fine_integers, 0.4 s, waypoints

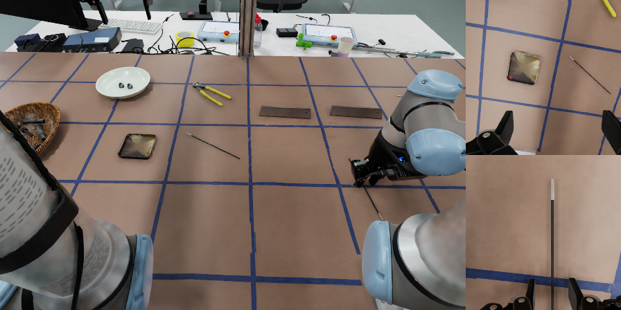R 316 -319 16, 1 0 -100, -13 99 0, 37. L 481 277 362, -1 -4 -100, 19 -98 4, 88. Camera -90 41 591, 65 1 -76, 2 -100 1
31633,-31945,1643,-2050,31290,-23,3680,48088,27662,36220,30898,2967,-243,8790

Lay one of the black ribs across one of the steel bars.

31631,-31867,1331,-2106,31296,-26,1,48090,27662,36222,30897,2967,-242,8860
